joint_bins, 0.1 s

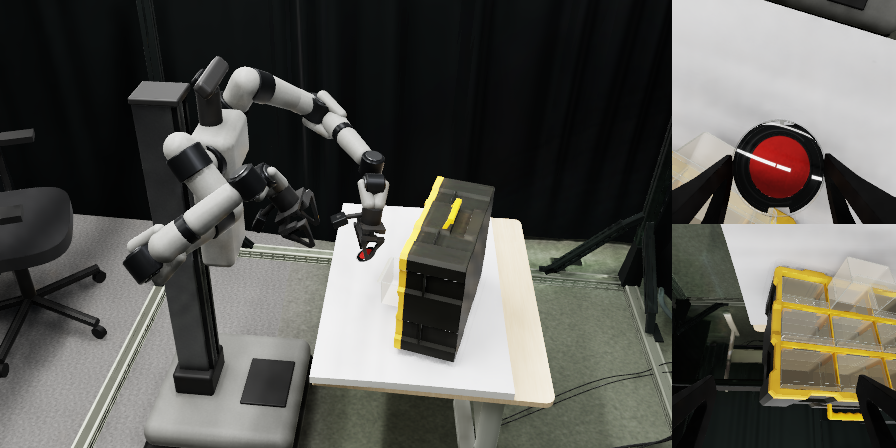R joints 51 79 114 -140 20 -67 -89, 278 -248 344, 58 -1 -81, 0 100 -1, 89. L joints -52 33 -63 -100 -26 -20 -76, 391 -18 130, -11 -17 -98, -28 95 -13, 59. Camera 473 -1534 1256, -9 82 -56, 99 11 0

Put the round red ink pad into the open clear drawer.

128 128 128 128 128 128 128 253 124 118 130 138 123 116 123 150
